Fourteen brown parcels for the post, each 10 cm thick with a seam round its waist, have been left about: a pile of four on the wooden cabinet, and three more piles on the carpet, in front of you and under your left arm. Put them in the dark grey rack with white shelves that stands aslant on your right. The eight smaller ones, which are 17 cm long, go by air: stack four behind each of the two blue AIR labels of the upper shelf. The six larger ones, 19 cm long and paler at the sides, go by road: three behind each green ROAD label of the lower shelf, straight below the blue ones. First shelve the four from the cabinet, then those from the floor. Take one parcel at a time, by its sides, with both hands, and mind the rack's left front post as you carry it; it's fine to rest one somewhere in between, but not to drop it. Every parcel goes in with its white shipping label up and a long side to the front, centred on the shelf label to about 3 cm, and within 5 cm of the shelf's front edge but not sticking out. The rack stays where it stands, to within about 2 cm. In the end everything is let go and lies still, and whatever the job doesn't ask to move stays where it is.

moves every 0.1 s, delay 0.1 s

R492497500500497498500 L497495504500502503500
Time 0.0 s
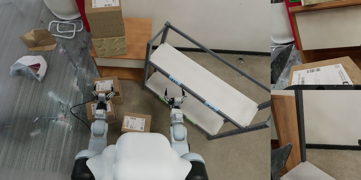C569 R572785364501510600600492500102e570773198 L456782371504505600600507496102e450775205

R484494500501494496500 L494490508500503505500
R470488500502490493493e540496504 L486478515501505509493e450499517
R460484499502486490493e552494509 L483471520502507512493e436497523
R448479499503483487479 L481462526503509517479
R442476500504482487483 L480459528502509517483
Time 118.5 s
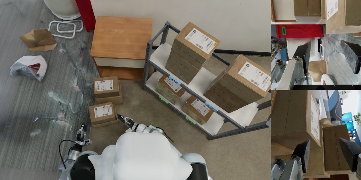C569 R476821322416517552494402521047e594776219 L422822311519519596503598481047e419741178

R496521518 L494521519
R495528523 L493527524
R494530524 L494528526
R493531523 L496528525
R492526517e489506527 L499524521
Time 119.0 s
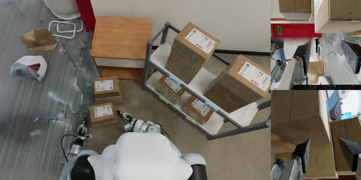C569 R473832332416516552494402520047e587780229 L420833321519519596503598481047e419752187

R492521513e492504525 L501519517
R491515507 L505512512
R489510504 L508508509
R489505500 L509504506
R490502499e499500508 L510501504
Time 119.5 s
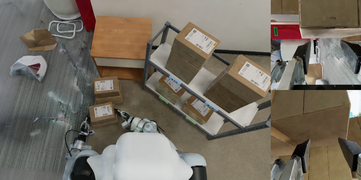C569 R468839337416516552494402521047e582782238 L423840327519519596503598480047e420759194

R491500499e502500509 L510499504
R491500497 L511498504
R493494496 L510492503
R494488496 L509486502
R494480495 L508478502501503499500
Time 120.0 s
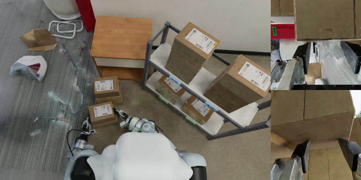C569 R466839337417518553493403521047e583782240 L424840328517520597502598479047e422759193

R494474496e513497502 L508474503502503499500
R494481496e510497504 L508481504
R493490495 L507491503
R493495494 L506496502
R493496494 L507496502
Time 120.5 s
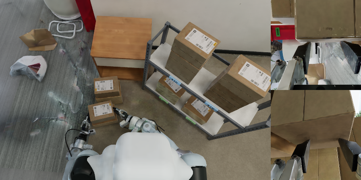C569 R466833338417518553493402521047e587781239 L424834328518519596502598480047e420756190

R493496494 L507496502
R493496495 L507496502
R493496495 L507496502
R493496494 L507496502
R493496494 L507496502
R493496495 L507496502
R493496495 L507496502
R493496494 L507496502
R493496494 L507496502
R498488495 L511488504
R502480496500499501500 L515480506500503499500
R509465498501500502500 L522464510501504499500
R514454499501501503500 L527453513502506499500
R520443502501502503500 L534442516503507499500
R523436503 L537436519502507499500
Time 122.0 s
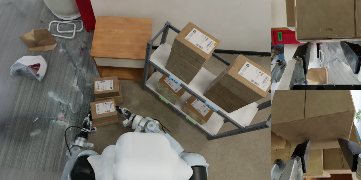C569 R473821338418517555493403521047e595778236 L431822331522521595501598478047e419751186

R524432506501501502500e531485493 L538432521502507499500
R523431507501502503500 L538431522503508500500
R523433508501502503500 L537432524503508499500
R522434509501502502500 L537433525503508499500
R522434512501502502500 L537433527503508500500
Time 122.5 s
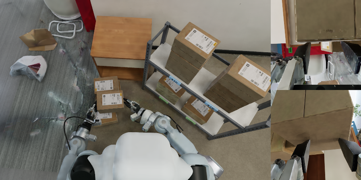C569 R489792344421517559496403523047e609771232 L446793341531521593500597478047e413746186

R521434513502502503500 L536432529503508500500
R520435516502502502500 L536432530503509499500
R519436517502502502500 L536433530503509499500
R519436516502502502500 L535432529504509500500
R518437516502502502500 L535433528503510500500
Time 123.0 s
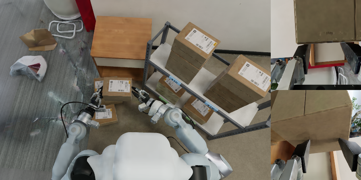C569 R502763353425516564499403523047e617765236 L460765356540522589498597478047e404751201

R517436515502502502500 L535433527503510499500
R518435513502502502500 L535432525503510500500
R517435509 L535433520503510500500
R516436507502501501500 L534433516503510500500
R515438503e503493525 L533436510503510500500
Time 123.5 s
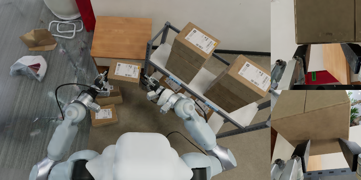C569 R514733362428514568502403523047e622761247 L472735370551521584495598478047e393754233

R513439498502500501500 L531437507503509500500
R513441495502501501500 L531440503502509499500
R512443492502501501500 L531441501502510499500
R512444489 L532442498502510500500
R513444486502500501500 L533442495502510500500
